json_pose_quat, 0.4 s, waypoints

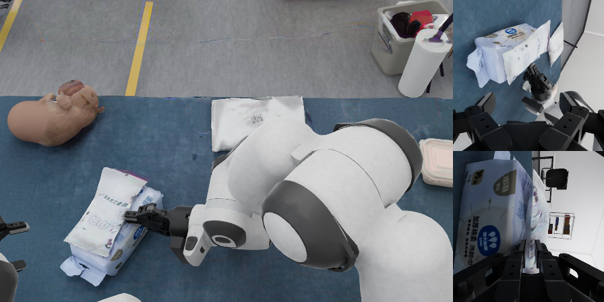R 342 249 105, 17 96 -23, 2 23 97, 13. L 218 429 221, 49 -71 -51, 54 -22 81, 85. Camera -107 14 1068, 56 2 -83, 4 -100 0
{"right": {"position": [0.342, 0.249, 0.105], "rotation": [0.060, 0.060, 0.781, 0.619], "gripper": 0.013}, "left": {"position": [0.218, 0.429, 0.221], "rotation": [0.490, 0.777, 0.388, 0.068], "gripper": 0.085}}

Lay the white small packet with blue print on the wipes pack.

{"right": {"position": [0.342, 0.228, 0.112], "rotation": [0.071, 0.060, 0.776, 0.624], "gripper": 0.030}, "left": {"position": [0.218, 0.428, 0.222], "rotation": [0.492, 0.777, 0.387, 0.068]}}
